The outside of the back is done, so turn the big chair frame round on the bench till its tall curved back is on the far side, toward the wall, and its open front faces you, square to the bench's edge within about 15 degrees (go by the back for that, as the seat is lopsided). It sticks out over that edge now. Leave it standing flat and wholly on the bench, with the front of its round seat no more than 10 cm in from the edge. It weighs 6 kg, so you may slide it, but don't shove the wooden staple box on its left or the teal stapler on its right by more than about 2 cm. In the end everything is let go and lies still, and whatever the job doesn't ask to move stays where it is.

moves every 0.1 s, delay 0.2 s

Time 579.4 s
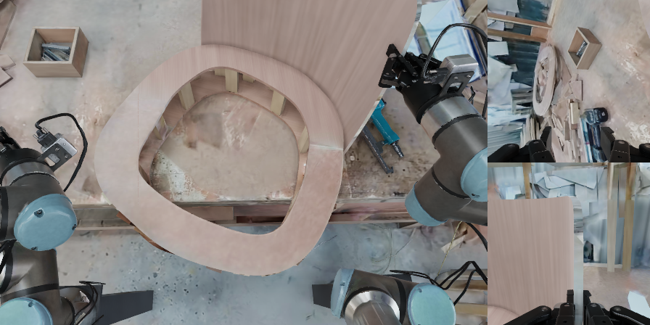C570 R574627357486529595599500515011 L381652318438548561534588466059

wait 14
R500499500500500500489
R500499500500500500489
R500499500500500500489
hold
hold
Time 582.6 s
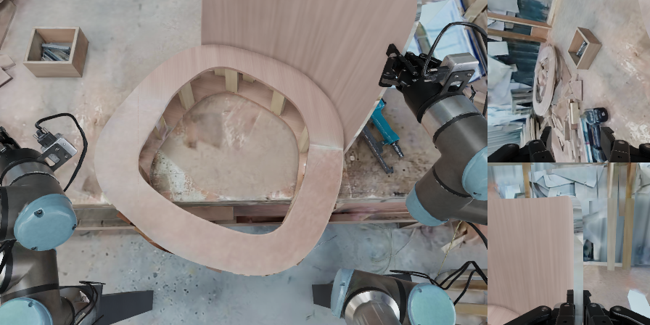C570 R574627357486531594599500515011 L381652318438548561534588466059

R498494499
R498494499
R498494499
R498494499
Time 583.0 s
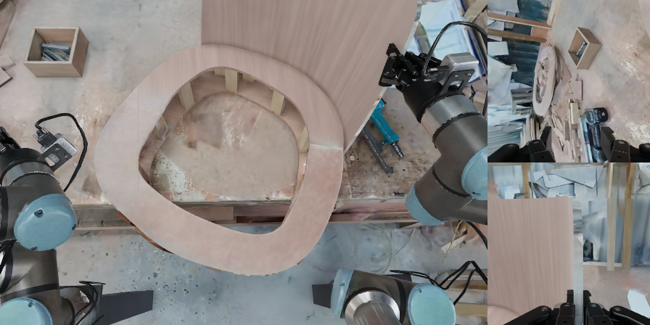C570 R574627357486530594599501514010 L381652318438548561534588466059

R498494499
R498494499
R498494499
R498494499
R498494499
R498494499
R498494499
R498494499
R497494499
R496493499
R496493499
R495493499
R495492499
R494491499
R494490499
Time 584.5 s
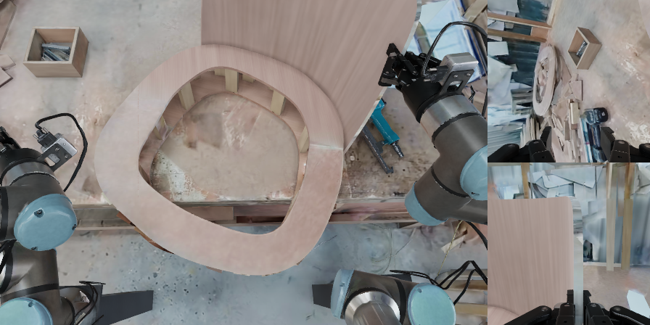C570 R574627357487530594599500514010 L381652318438548561534588466059

R493489499502499499490
R493488499
R492487499
R492487499502499498490
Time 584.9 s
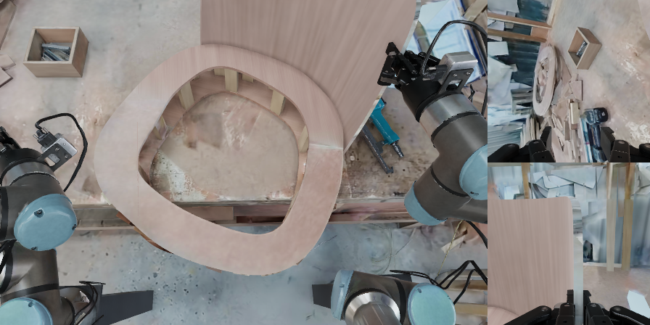C570 R573626357487530594599500514010 L381652318438548561534588466059

R492487500
R492487500
R492488500
R493488499
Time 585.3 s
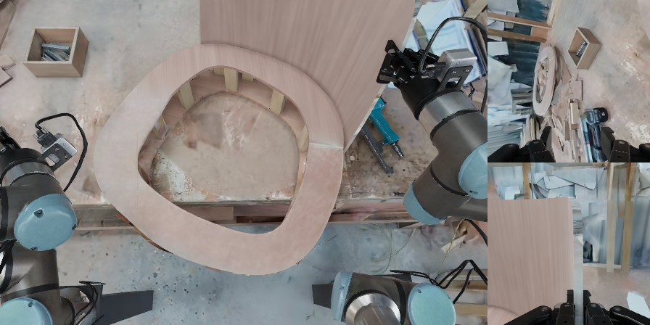C570 R572625357487530595599499514010 L381652318438548561534588466059

R493489499
R494491499
R495492499
R496493499
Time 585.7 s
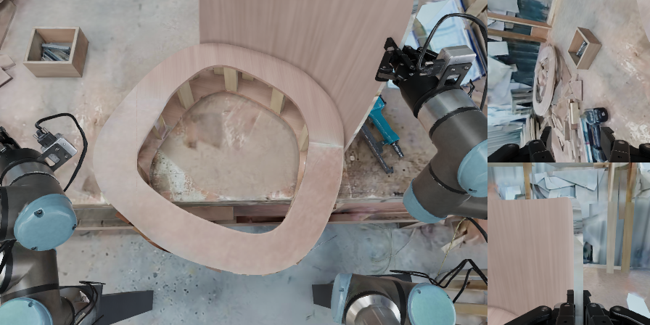C570 R571623357487530595599498514010 L381652318438548561534588466059

R496493499
R496493499
R496494498
R497494498
R497494498
R497494498
R497494498
R497494498
R497494498
R497494498
R497494499
R497494499
R497494501501498499490
R497494502
R497494504
R496493506
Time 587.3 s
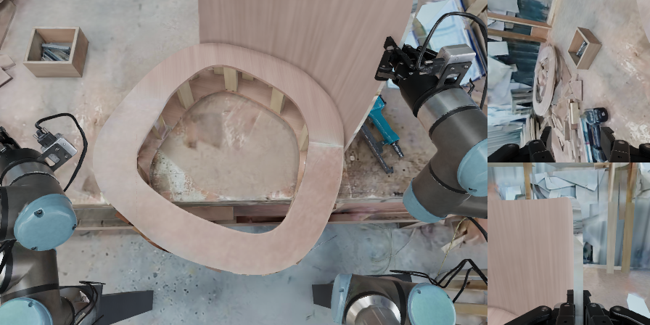C570 R571623358487530594599498514010 L381652318438548561534588466059

R497493507502497500490
R497493509502497500490
R496493509502497500490
R496493510502497500490
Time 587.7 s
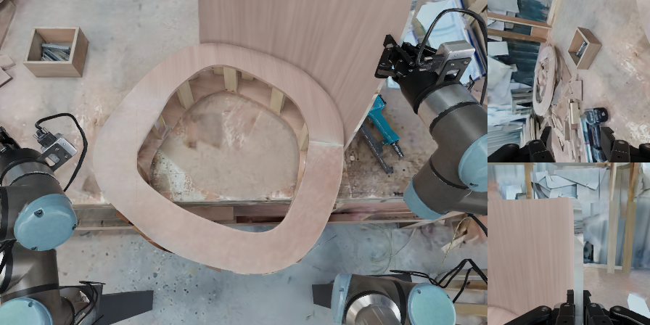C570 R571623359487531594599498515010 L381652318438548561534588466059

R497493510502497500490
R497493510502497500490
R497492510502497500490
R497492510502497500490
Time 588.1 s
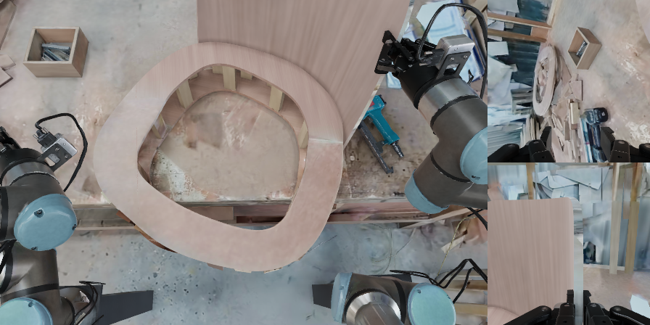C570 R571623361485531594599498516010 L381652318438548561534588466059

R497492510502497500490
R497492510502497500490
R497492510502497499490
R497492510502497499490
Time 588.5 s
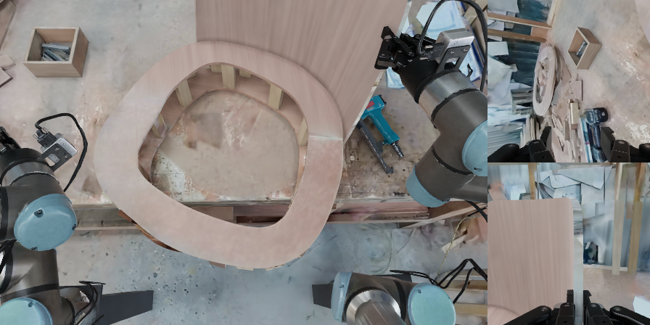C570 R571623364483531594598499518011 L381652318438548561534588466059

R497492508502498499490
R497492507502498500490
R497492506503498500490
R497492506503498500490
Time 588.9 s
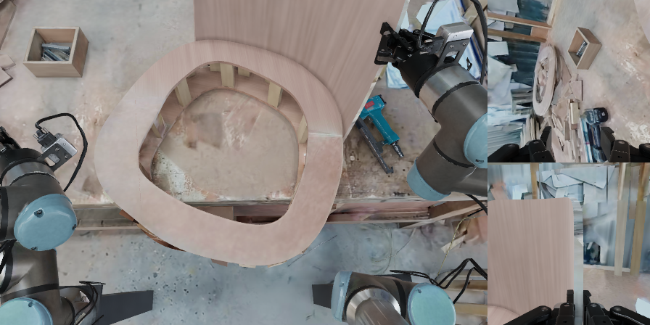C570 R571623367482531593598498520011 L381652318438548561534588466059

R497492504503498500490
R497492504
R497492504
R497492503
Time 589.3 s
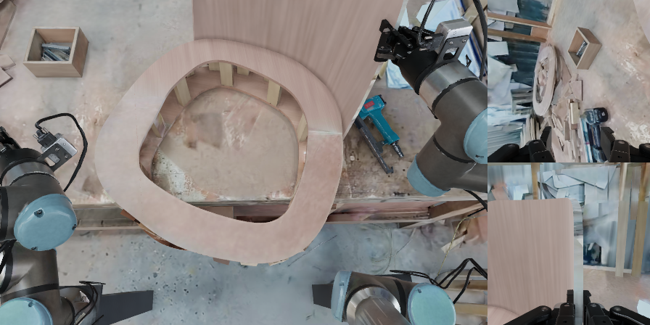C570 R571623369481531593598499521011 L381652318438548561534588466059

R497492503
R497491503
R497491503
R500500500500500500490
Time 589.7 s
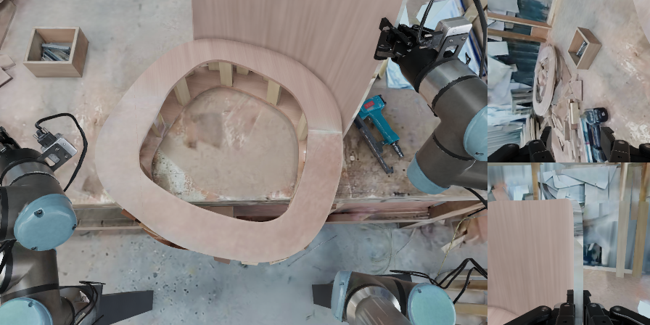C570 R571624370480531593598499521010 L381652318438548561534588466059

R500500500
R500499494
R499498489
R499498483
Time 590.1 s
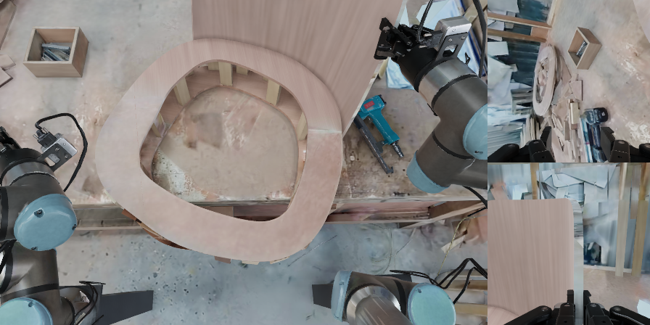C570 R571624370481531593598499521010 L381652318438548561534588466059

R498496480
R498496478
R498496478
R498496477
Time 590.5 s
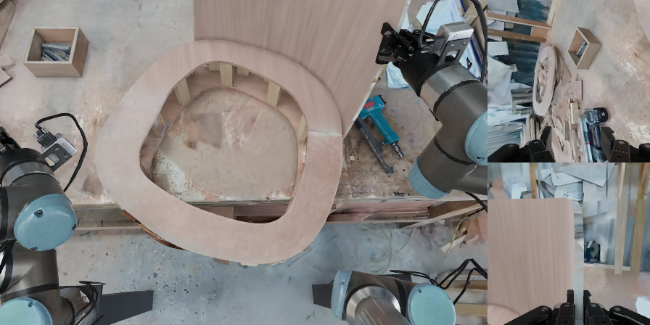C570 R572625367481532593598499520010 L381652318438548561534588466059

R498496477
R498496477
R497496477
R497495475
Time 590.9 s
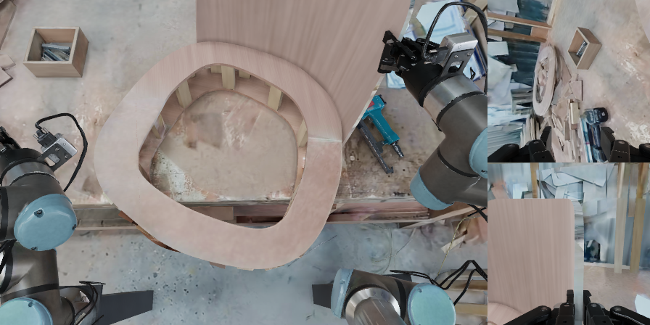C570 R572625363481532593598499520011 L381652318438548561534588466059

R497494475
R497495481
R497495486
R496494486
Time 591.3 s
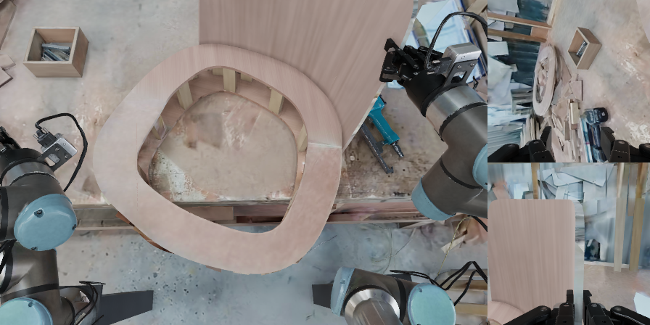C570 R572625358481532593598499520012 L381652318438548561534588466059

R496495490
R496495493
R496495496
R497495497
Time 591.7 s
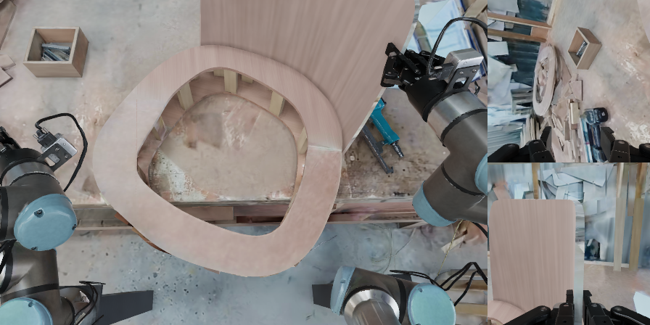C570 R573625356481532593598499520012 L381652318438548561534588466059

R497495498
R497495498
R497495498501499500514
R497495498501499500510
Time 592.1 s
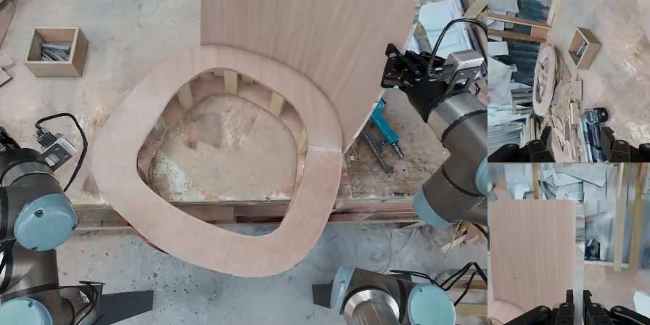C570 R572625355481532593598499520012 L381652318438548561534588466059

R497496498501499500527
R497496498502499500527
R498498499501500500524
R499500500500500500516
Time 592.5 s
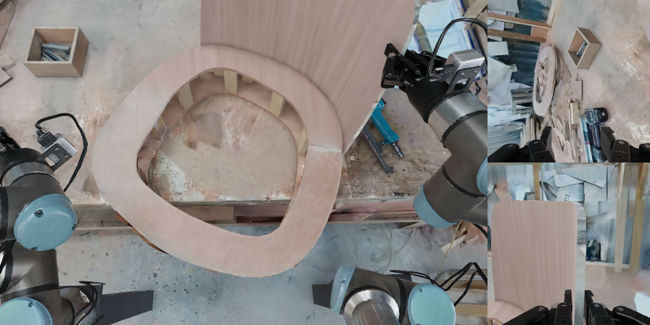C570 R572625355481532593598499521016 L381652318438548561534588466059

R499501500500500500506
hold
hold
hold
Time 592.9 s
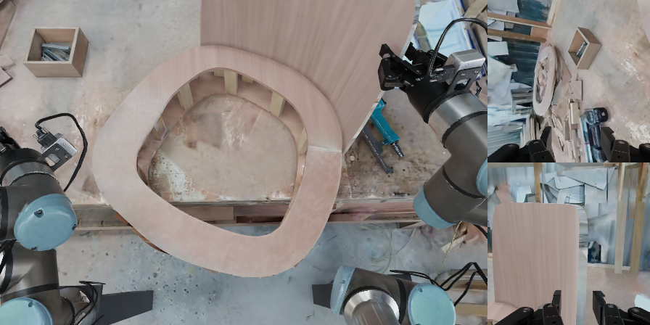C570 R572624355481531593598499521039 L381652318438548561534588466059

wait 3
R500502498502500500505
R501504497504500500505
R501511494508501501508
R502516491512502502508
R503521489516502503506
R503524488519503504505
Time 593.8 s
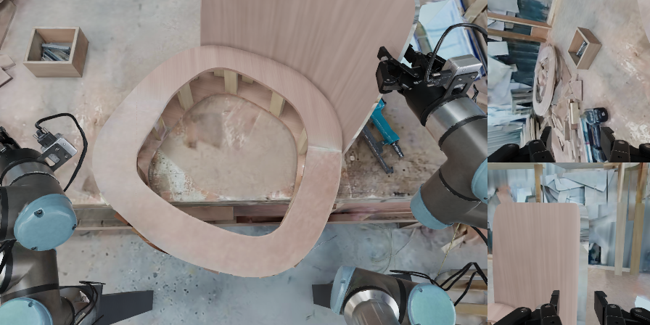C570 R572625354481528594598498521044 L381652318438548561534588466059

R503526488521503504505
R503527488521503504505
R502528489522503504506
R502528490522503504506
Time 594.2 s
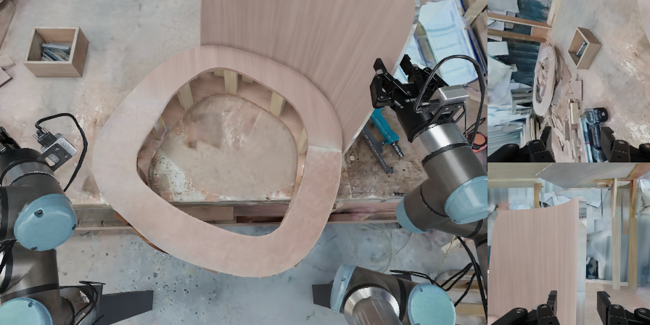C570 R572631352482513598598498518049 L381652318438548561534588466059

R502528491522503504506
R501528492522503504505
R501527493522503504506
R501527494522503504505
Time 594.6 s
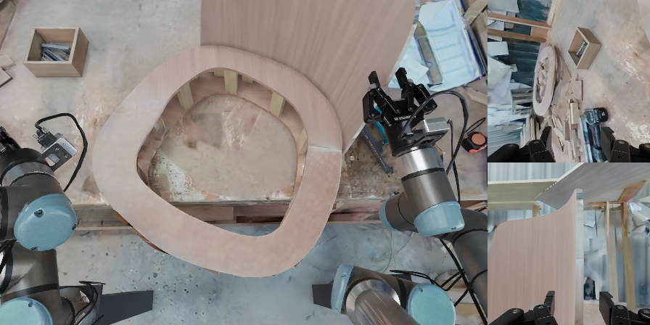C570 R573638350485495599599498515054 L381652318438548561534588466059

R501527496522503504500
R500527497521503504500
R500525498519502504500
R500522499517502503500
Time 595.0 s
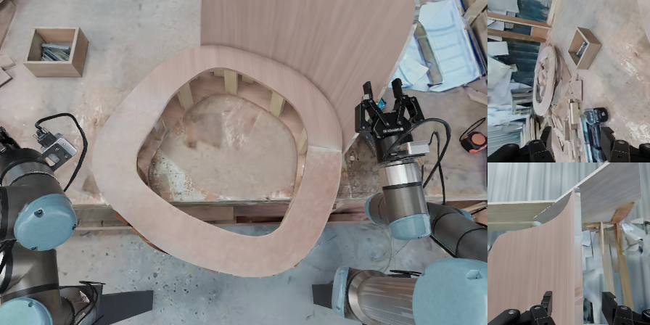C570 R573644349488476596599499512059 L381652318438548561534588466059

R500517499514501503500
R500513500510501502500
R500508500507501501500
R500505500504501501500
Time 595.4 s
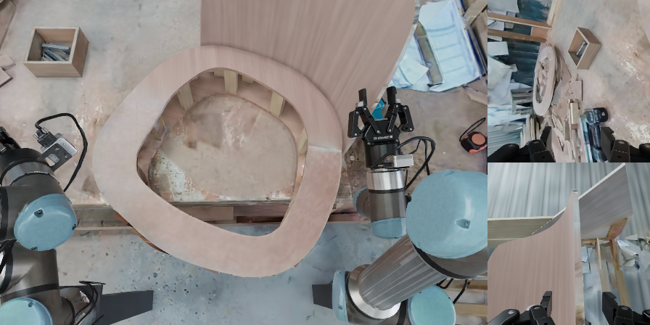C570 R573649349490464593599499511060 L381652318438548561534588466059

R500502500
hold
hold
hold
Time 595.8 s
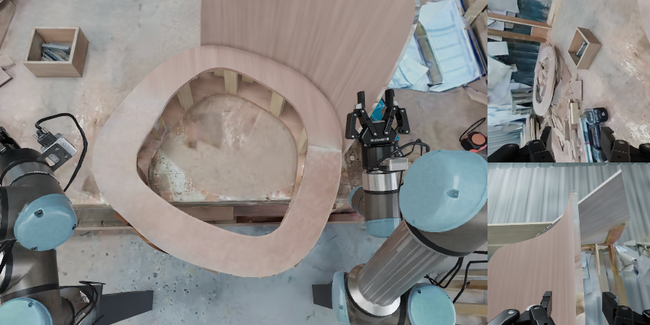C570 R573651349491458590600500510060 L381652318438548561534588466059

hold
hold
hold
R500500501500500500475
R501500502500500500475
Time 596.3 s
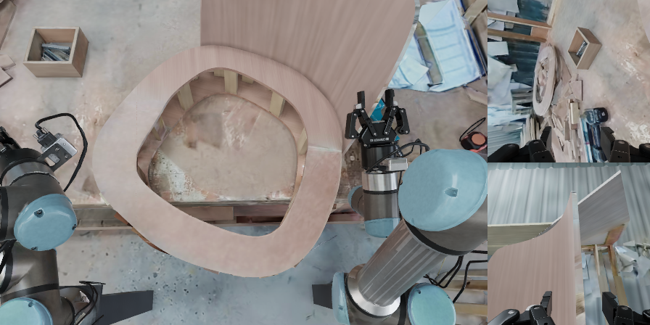C570 R573651349491458590600500510060 L381652318438548561534588466059

R501499503500500500466
R501499503500500500466
R501499503500500500477
R501499503500500500490
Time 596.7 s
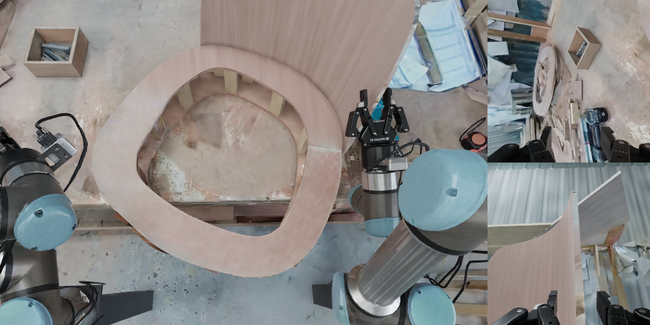C570 R573651349491458590600500510041 L381652318438548561534588466059

R501499502500500500491
R501500501500500500493
R501500501500500500491
R501500500500500500491
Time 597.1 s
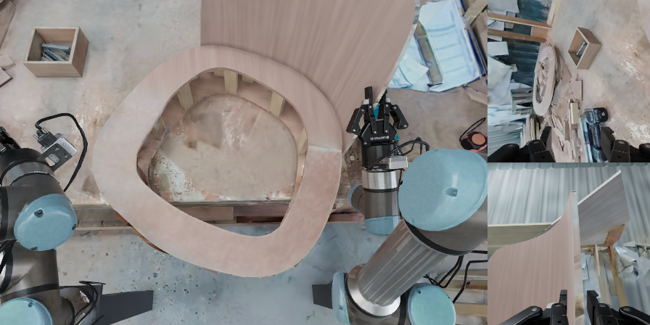C570 R574651350491458590600500510026 L381652318438548561534588466059

R500500500500500500494
R500500500500500500495
R500500500500500500495
R500499500500500500495
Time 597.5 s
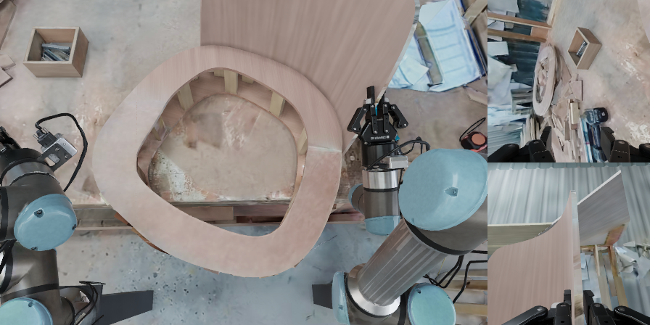C570 R574651350491458590600500510017 L381652318438548561534588466059

R500499500500500500495
R500499500500500500495
R500499500500500500495
R500499500500500500495
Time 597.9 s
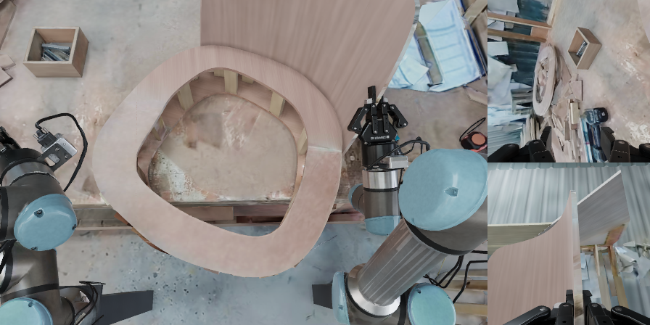C570 R574651350491458590600500510012 L381652318438548561534588466059

R499500500500499500489
R499499500500499500489
R499499499500499500489
hold
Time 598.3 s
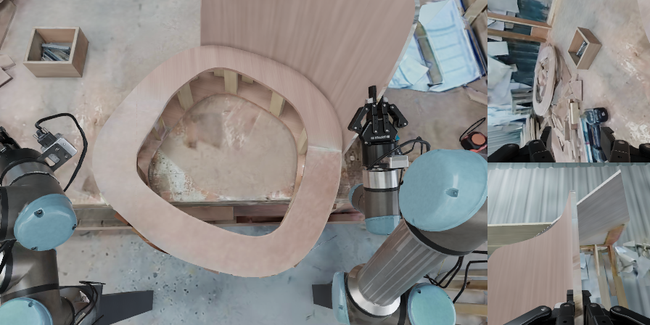C570 R574651350491458590600500509011 L381652318438548561534588466059

R498498499
R498498499
R498498498
R498497498
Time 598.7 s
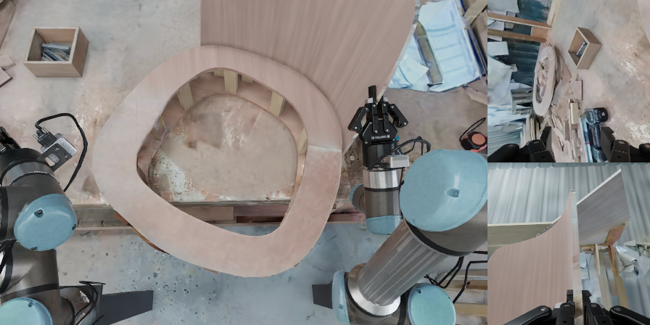C570 R574651350491458590600500510011 L381652318438548561534588466059

R497497498
R497497498
R497497497
R496496497
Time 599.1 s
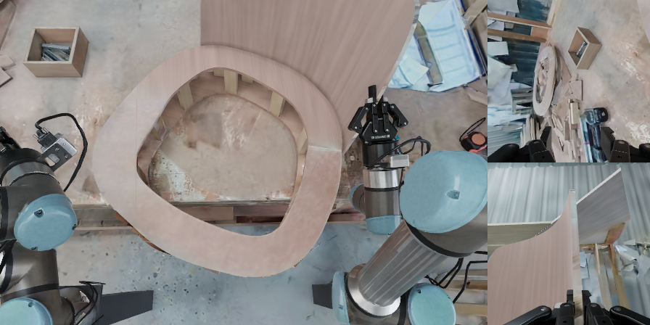C570 R574651351491459591600500510011 L381652318438548561534588466059

R496496497
R496496497502499499490
R496495497
R496495498
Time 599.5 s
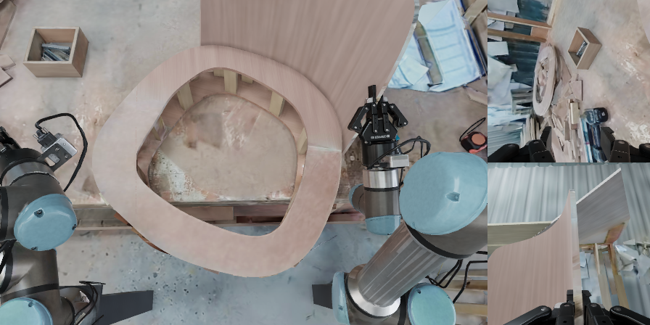C570 R574651350491459591600501510011 L381652318438548561534588466059

R495493498
R495492498
R494491498502500498490
R494491498
R494490498
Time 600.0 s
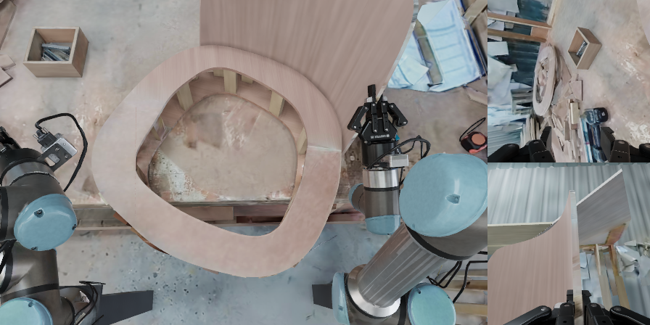C570 R573650350491458590599500510011 L381652318438548561534588466059

R494490498
R494490499
R494491499501499498490
R494492499
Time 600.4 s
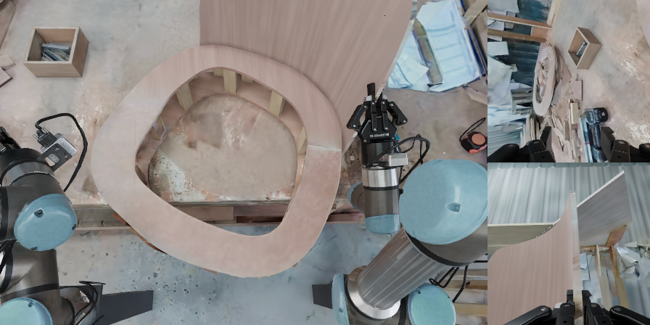C570 R572648351491458590600499510011 L381652318438548561534588466059

R495492498
R495494498
R496495498
R497496498
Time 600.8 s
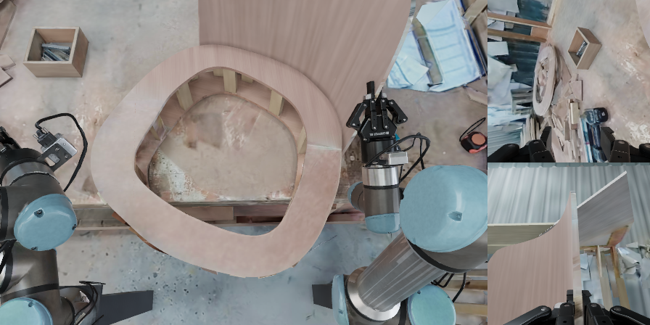C570 R572647351490459591600498510011 L381652318438548561534588466059

R497496498
R497496498
R497496498
R497496498
R497497498
R498497498
R498497497
R498497497
R498497497
R498497497
R498497498
R498497498
R498497500
R498497501
R498497503
R498497506501498500490
R500500500500500500490
R500500500
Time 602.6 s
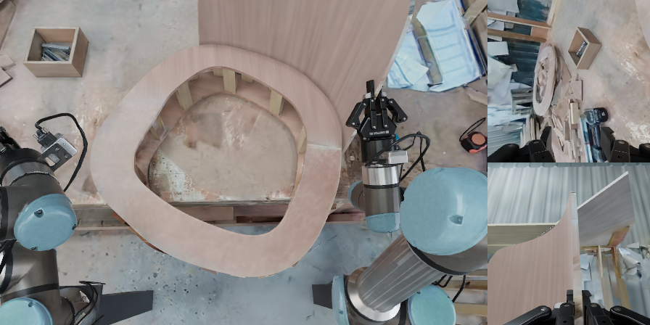C570 R571647351490459591599498510011 L381652318438548561534588466059

R499499495
R499499490
R498499485
R498498480
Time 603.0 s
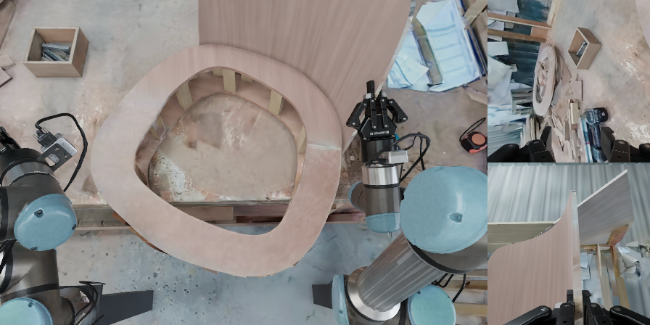C570 R572647351490459591600498510011 L381652318438548561534588466059

R497497478
R497497477
R498497476
R497497474
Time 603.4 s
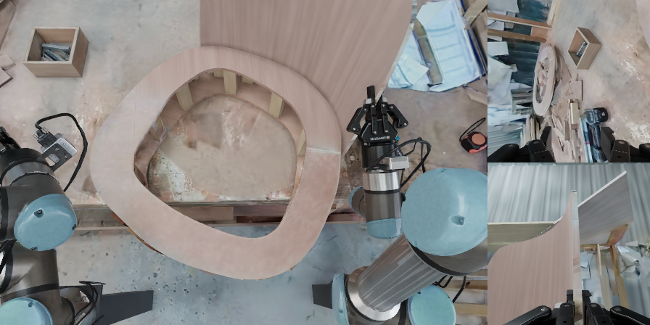C570 R572648348490460591600498510011 L381652318438548561534588466059

R497496469
R496495469
R497496472
R497496472
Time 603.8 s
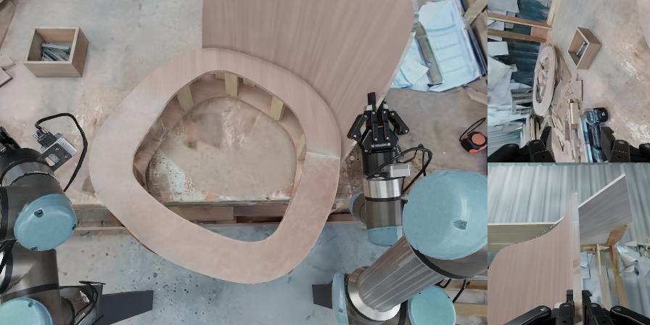C570 R572648344490460591600498510012 L381652318438548561534588466059

R497496472
R496495478
R497496486
R497495488
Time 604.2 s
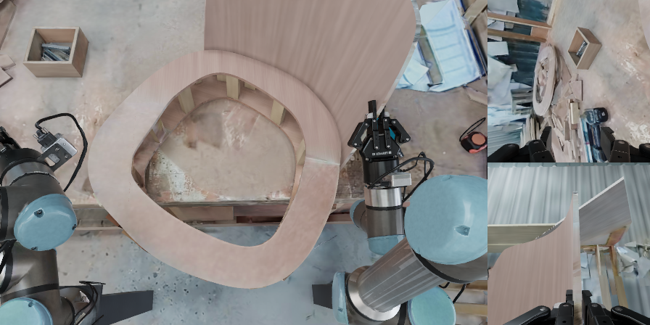C570 R571648339490460591600498510012 L381652318438548561534588466059

R497495491
R497496494
R498496495
R498496495
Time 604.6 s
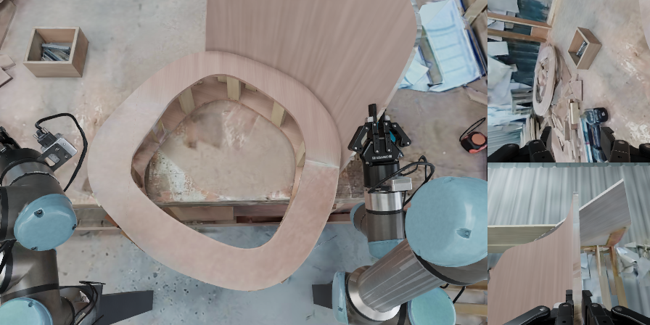C570 R571648337490460591600498510013 L381652318438548561534588466059

R498496495502500500524
R498496496501500500524
R498496496501500500524
R498496497501500499524
